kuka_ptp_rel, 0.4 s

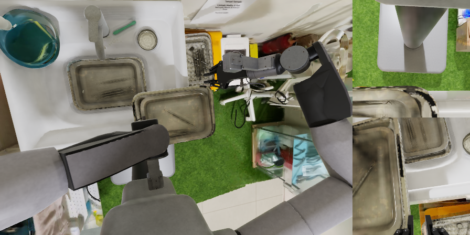R joints 108 58 -129 -79 59 6 71, 417 -228 134, -12 61 -78, 98 -5 -19, 16. L joints -116 11 125 -111 -25 -5 -56, 242 -8 92, -15 -1 -99, -7 100 0, 18. Camera 397 20 738, -17 -21 -96, -4 -97 22

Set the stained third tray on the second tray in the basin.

R: GRIP(17.6)
L: PTP_REL {A1 -0.97, A2 -0.38, A3 -0.48, A4 -0.34, A5 -0.52, A6 0.78, A7 -0.81}
L: GRIP(0.0)
